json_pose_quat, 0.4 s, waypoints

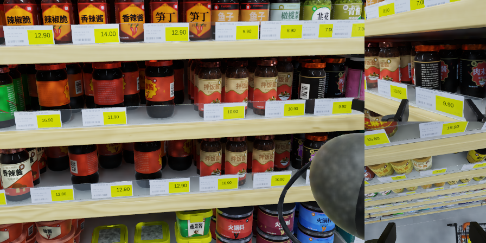R 371 -458 -124, 49 1 -87, -1 -100 -2, 88. L 396 157 44, 79 61 2, 61 -79 -1, 68. Camera -376 527 236, 96 2 -29, 2 -100 -1
{"right": {"position": [0.371, -0.458, -0.124], "rotation": [0.008, -0.968, 0.005, -0.251], "gripper": 0.088}, "left": {"position": [0.396, 0.157, 0.044], "rotation": [0.232, -0.662, -0.222, -0.677], "gripper": 0.068}}

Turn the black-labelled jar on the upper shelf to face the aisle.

{"left": {"position": [0.422, 0.185, 0.083], "rotation": [0.233, -0.662, -0.229, -0.674], "gripper": 0.069}}
